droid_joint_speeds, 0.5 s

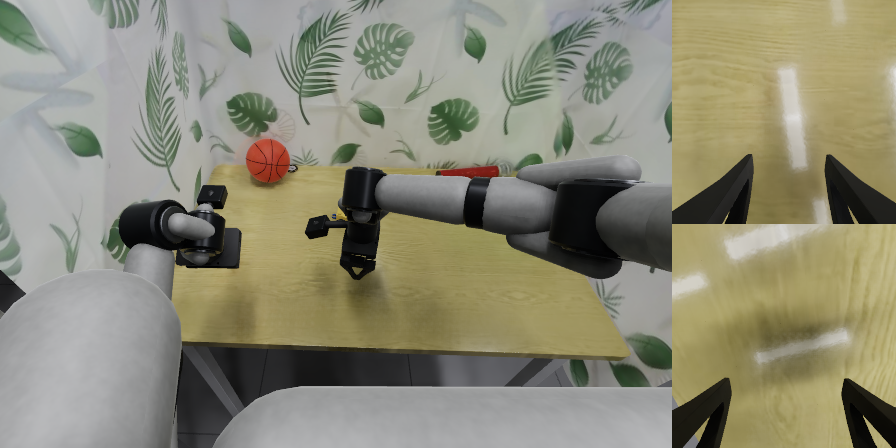R joints -52 8 -72 -76 3 65 -49, 499 4 86, 0 0 -100, 98 -18 0, 71. L joints 12 22 15 -135 44 89 19, 472 270 141, 50 0 -86, -1 -100 0, 46. Torso joints 668. Base. Camera 63 59 647, 70 -1 -72, 0 -100 1

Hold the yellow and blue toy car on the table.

[0.00, 0.00, 0.00, 0.00, 0.00, 0.00, 0.00, 0.19, 0.00, 0.00, 0.00, 0.00, 0.00, 0.00, 0.00, 0.48, 0.000, 0.049, 0.000, 0.000]
